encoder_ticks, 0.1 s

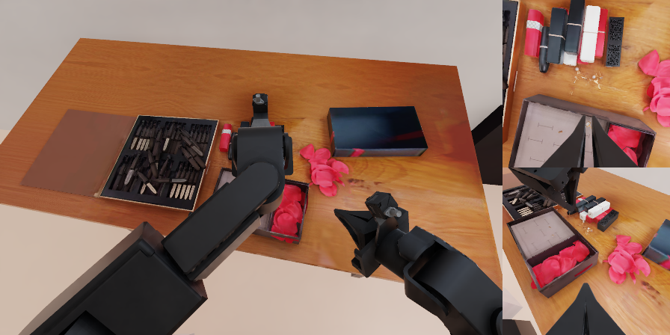R joints -16 10 16 -86 -19 32 40, 486 -37 102, 59 65 -48, 74 -67 0, 0. L joints 45 -8 -49 66 32 47 -75, 578 111 95, 37 6 -93, 15 -99 0, 6. Camera 326 63 557, 45 13 -88, 15 -99 -7
1865,2158,2232,1069,1832,2408,2499,0,2564,1953,1489,2802,2416,2584,1200,6

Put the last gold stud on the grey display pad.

1865,2158,2232,1069,1832,2408,2499,0,2508,1895,1465,2923,2421,2609,1203,3
